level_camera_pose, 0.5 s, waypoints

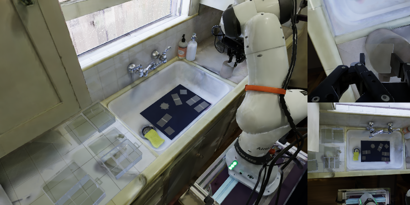R 513 746 1061, -2 100 -1, -49 1 87, 46. Camera 868, 0 73 69, 100 0 0
R628687515498600499451501587046

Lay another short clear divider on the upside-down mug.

R629688517500600500451500587006
